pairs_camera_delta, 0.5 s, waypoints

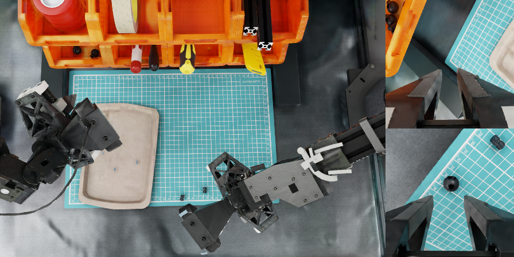R 88 128 752, -2 18 98, -62 -78 13, 28. L -210 -48 670, 9 -59 80, 45 74 50, 12. Camera 800, 3 -18 -98

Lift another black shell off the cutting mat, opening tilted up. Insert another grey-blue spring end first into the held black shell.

R: position x=+0 y=+0 z=+0 rotation rx=+0.0 ry=+0.0 rz=+0.1 grip=-1 | L: position x=+10 y=+29 z=+21 rotation rx=-13.1 ry=-17.5 rz=+25.4 grip=-1
